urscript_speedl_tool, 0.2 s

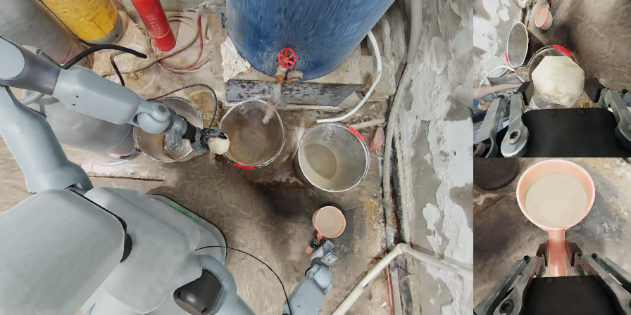R 437 1236 -208, 32 87 39, 78 -1 -63, 31. L -68 878 221, 66 75 -10, -73 59 -35, 81. Camera 1325, 0 98 18, 100 0 0

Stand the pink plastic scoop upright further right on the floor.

speedl(in_tool([-0.002, -0.005, 0.003, 0.00, 0.00, 0.00]), a=5) # right
rq_move(255) # right
speedl(in_tool([0.176, -0.147, 0.142, 0.49, -0.20, -0.12]), a=5) # left
rq_move(155) # left
